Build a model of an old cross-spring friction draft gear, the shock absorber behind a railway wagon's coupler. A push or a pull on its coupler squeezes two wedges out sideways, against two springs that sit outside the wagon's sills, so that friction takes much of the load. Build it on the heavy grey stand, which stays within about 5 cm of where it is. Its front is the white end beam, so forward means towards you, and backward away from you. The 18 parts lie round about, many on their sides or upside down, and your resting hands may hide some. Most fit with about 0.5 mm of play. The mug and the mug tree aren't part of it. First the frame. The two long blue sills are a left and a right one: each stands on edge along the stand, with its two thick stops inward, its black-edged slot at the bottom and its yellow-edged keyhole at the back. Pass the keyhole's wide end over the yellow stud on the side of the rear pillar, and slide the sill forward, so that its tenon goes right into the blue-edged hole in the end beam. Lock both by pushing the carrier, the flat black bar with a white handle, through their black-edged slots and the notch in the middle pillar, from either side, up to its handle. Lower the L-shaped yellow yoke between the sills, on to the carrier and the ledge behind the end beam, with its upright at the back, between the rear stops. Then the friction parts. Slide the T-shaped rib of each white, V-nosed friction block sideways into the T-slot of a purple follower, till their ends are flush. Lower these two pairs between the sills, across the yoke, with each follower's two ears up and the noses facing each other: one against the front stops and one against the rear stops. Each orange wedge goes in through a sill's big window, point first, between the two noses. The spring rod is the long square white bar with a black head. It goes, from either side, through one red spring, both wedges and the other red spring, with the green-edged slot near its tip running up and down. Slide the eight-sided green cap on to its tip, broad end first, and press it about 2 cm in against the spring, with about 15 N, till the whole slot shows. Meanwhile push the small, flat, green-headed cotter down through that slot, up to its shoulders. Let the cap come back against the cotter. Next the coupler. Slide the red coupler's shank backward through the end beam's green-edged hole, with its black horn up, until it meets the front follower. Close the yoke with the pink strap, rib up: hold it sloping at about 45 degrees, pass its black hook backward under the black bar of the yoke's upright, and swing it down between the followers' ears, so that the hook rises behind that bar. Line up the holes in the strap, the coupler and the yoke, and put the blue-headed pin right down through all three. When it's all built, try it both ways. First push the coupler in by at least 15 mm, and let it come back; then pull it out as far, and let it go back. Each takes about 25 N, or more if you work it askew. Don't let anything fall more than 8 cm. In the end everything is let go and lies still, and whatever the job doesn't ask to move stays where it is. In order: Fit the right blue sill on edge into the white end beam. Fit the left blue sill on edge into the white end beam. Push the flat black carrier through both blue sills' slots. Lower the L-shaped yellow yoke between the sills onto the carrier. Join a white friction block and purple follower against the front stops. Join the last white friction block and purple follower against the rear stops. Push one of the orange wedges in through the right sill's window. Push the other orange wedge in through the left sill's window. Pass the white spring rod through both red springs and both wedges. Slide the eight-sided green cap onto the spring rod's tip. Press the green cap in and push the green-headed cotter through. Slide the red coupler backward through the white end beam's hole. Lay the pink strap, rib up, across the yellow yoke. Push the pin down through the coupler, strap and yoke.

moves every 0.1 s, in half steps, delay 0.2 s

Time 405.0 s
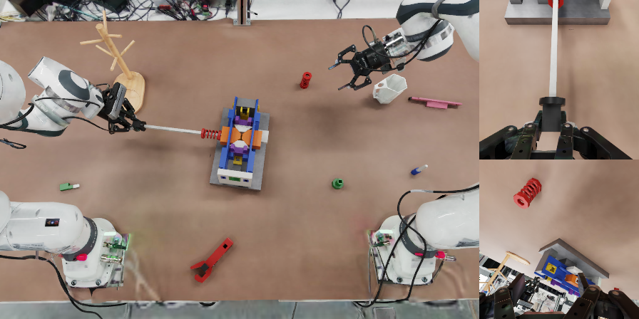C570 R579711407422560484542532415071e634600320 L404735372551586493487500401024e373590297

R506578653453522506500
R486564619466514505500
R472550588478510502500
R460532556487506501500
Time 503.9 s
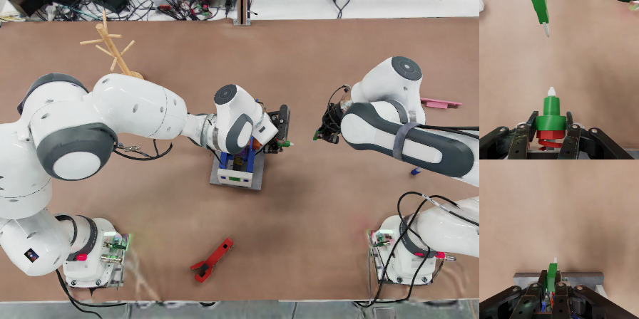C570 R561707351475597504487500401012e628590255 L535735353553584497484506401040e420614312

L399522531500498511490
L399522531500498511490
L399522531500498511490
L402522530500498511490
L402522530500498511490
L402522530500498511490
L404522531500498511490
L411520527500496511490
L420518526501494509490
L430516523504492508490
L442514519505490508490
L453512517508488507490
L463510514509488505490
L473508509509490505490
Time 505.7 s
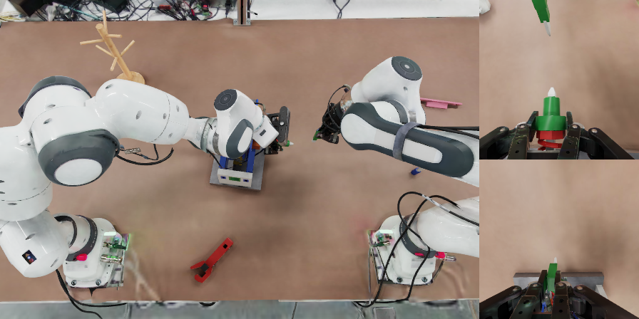C570 R561707351475597504487500401012e628590255 L535735354553585503487511401040e421614309

L512500496504496500490
L515500495
L514502497
L516502497
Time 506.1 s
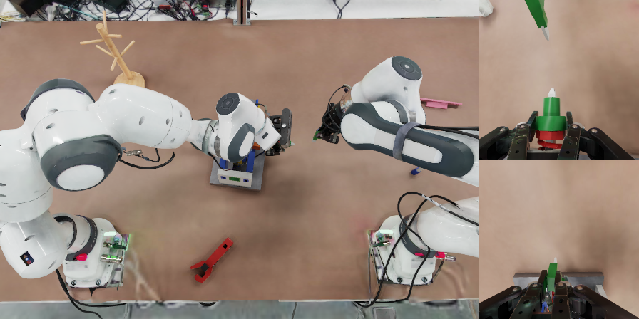C570 R561707351475597504487500401012e628590255 L537735354553585505488514402040e423614308

L516502497
L516502497
L513502499
L511502500
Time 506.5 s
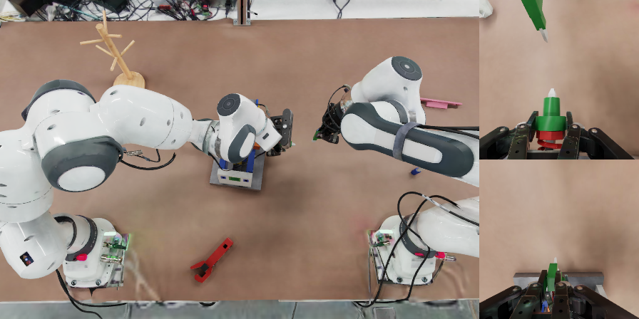C570 R561707351475597504487500401012e628590255 L537735353553584506488515402040e423614307

L507502498500498500490
L504502500500500500490
L502502501500502500490
L499502502
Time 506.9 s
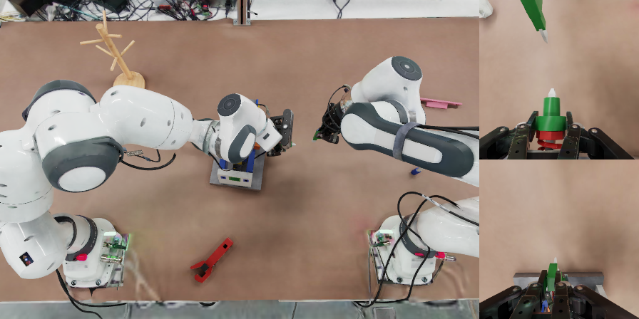C570 R561707351475597504487500401012e628590255 L538735353553585506488515402040e423614307

L496502500498504499490
L493504502
L490504503
L490504503
L490504503
L490504503
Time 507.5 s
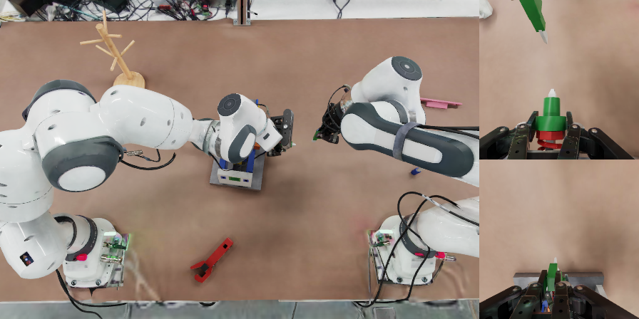C570 R561707351475597504487500401012e628590255 L538735353553584506487515402040e423614308

L490504503
L490504503
L490504503
L490504503
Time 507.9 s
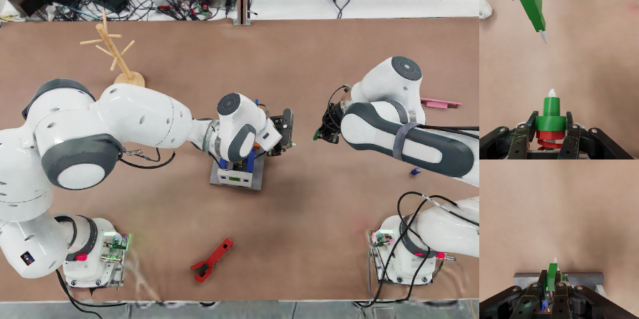C570 R561707351475597504487500401012e628590255 L538735353554584505487514402040e423614308

L490504503
L490504503
L490504503
L490504503
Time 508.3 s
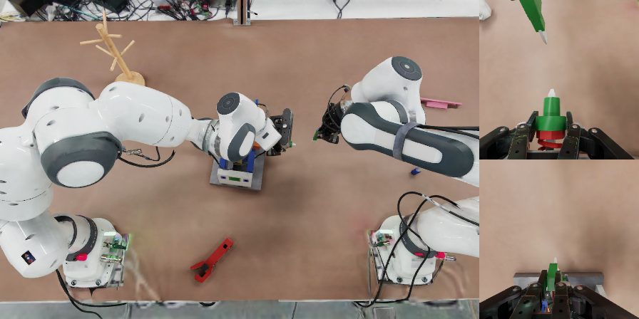C570 R561707351475597504487500401012e628590255 L538735353554584504486514402040e422614309

L490504503
L490504503
L489510502
L489514500500502504490
L487520500
L487524500
L485526501500500506490
L485530501500500506490
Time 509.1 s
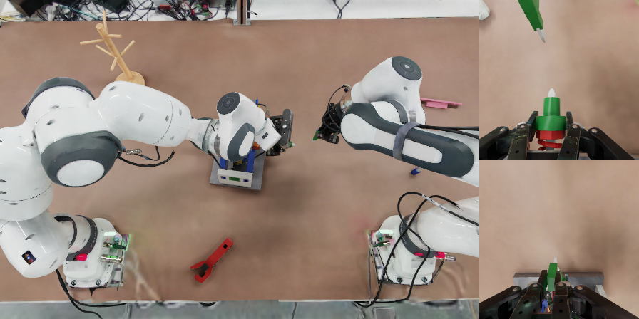C570 R561707351475597504487500401012e628590255 L537735353554584504485514402040e422615309

L482530502500498506490
L480528501499498508490
L475530504499498508490
L473530505499498508490
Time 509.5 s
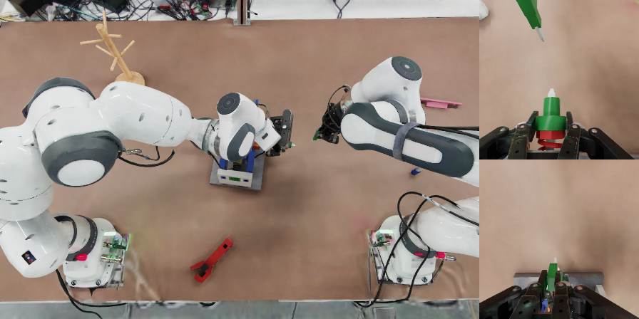C570 R561707351475597504487500401012e628590255 L537736353553584504484515402040e422615310

L468530505499498508490
L466530507499498508490
L461532507499496508490
L457532508499496508490
L454532509499496508490
L450532509499496508490
L447532510499496508490
L443534511498496510490
L440534512498496510490
L438534513498498510490
L438534513498498510490
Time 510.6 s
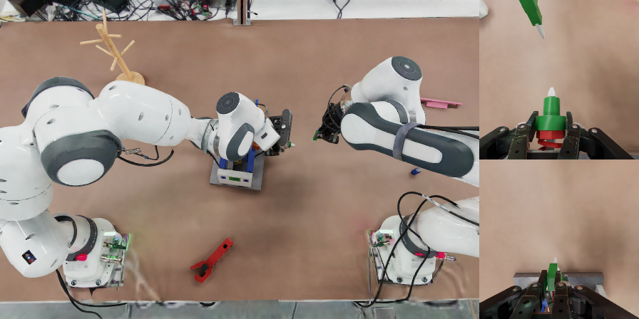C570 R561707351475597504487500401012e628590255 L536736354553585504484514402040e422614310

L438536513498498510490
L439536514498498510490
L439536514500498511490
L442536513500498511490
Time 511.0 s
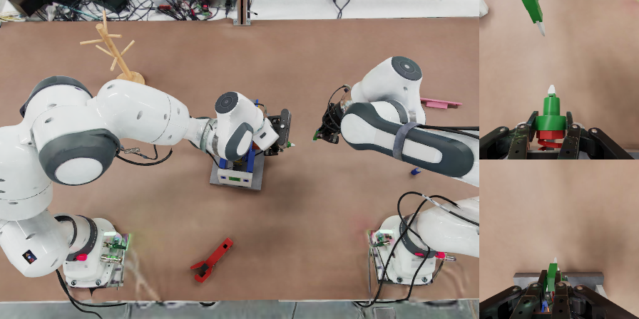C570 R561707351475597504487500401012e628590255 L536736354553585504484514402040e421614310

L442536513500498511490
L442536513500498511490
L442536513500498511490
L442536513500498511490
L442536513500498511490
L442536513500498511490
L442536513500498511490
L438536513500498511490
L435536514500496511490
L432536516500496511490
L428536516500496511490
L425538517502496511490
L423538519501496513490
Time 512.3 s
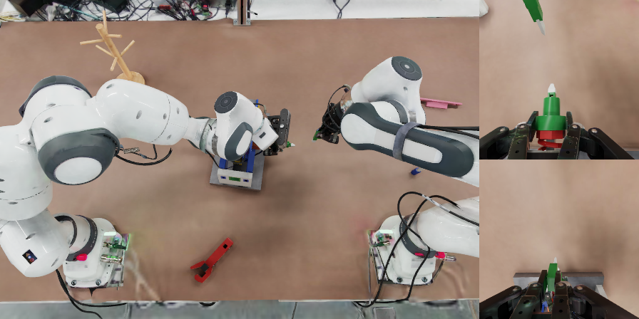C570 R561707351475597504487500401012e628590255 L535736354553585504484514402040e421614310

L422538520501496513490
L420540520501496513490
L418540521501496513490
L415540522501496513490
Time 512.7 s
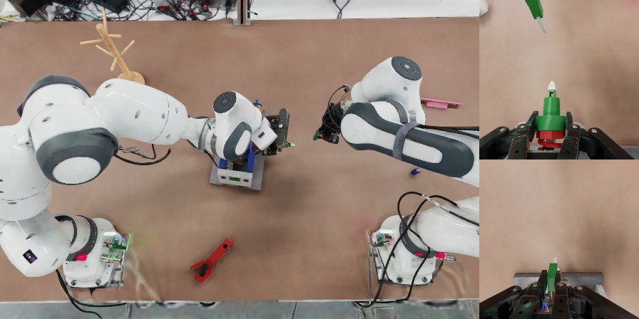C570 R561707351475597504487500401012e628590255 L534736354553585504485514402040e421613310

L413540523501496513490
L410540525501496513490
L410542525501496513490
L407542526501496513490
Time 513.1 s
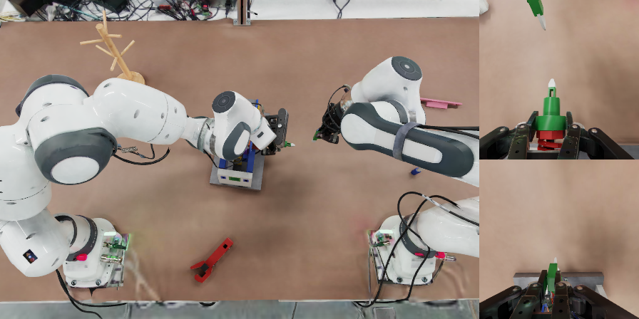C570 R561707351475597504487500401012e628590255 L533736354552585504485514402040e420613310

L407542526501496513490
L405542527501496513490
L402544528501496513490
L402544528501494513490
